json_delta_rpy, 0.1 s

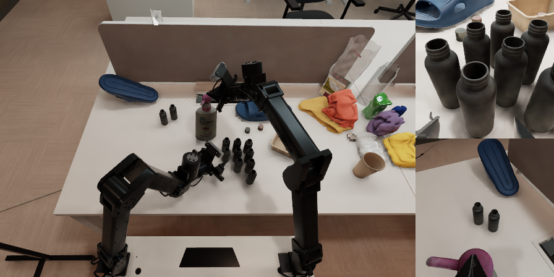R 513 2 276, 36 82 -44, 91 -40 0, 0. L 373 -47 58, 62 -71 -33, -75 -66 1, 54. Camera -85 21 863, 57 -2 -82, 0 -100 2

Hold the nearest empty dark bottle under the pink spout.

{"left": {"position": {"x": -1.3, "y": 11.9, "z": 5.8}, "rotation": {"roll": -0.1, "pitch": 0.1, "yaw": 0.5}, "grip": 0.62}}
